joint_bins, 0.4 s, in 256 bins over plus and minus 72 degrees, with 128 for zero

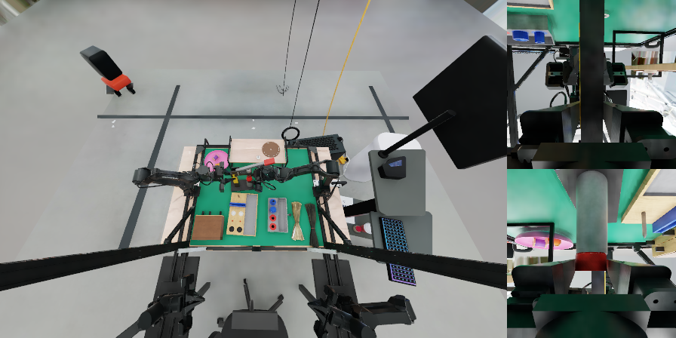R joints -6 107 59 17 -3 -1, 49 46 124, 5 86 -50, -100 6 0, 40. L joints 9 51 14 27 3 1, 39 144 190, 9 -98 -19, 100 9 0, 25. Camera -281 18 1024, 41 0 -91, 1 -100 0

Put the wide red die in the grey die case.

128 123 133 118 128 128 82 128 128 128 128 128 128 38
